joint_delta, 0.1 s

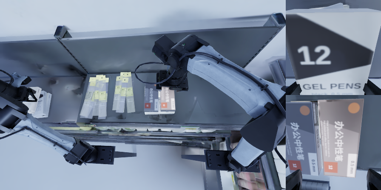R joints 42 109 103 -78 -6 43, 268 -44 163, 0 14 -99, 0 -99 -14, 72. L joints 55 127 114 -78 0 53, 244 663 91, -1 -1 -100, 3 -100 1, 60. Camera 11 -2 710, 38 11 -92, 4 -99 -10

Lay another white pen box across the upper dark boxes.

R495495494498502486501 L495492489504500505469
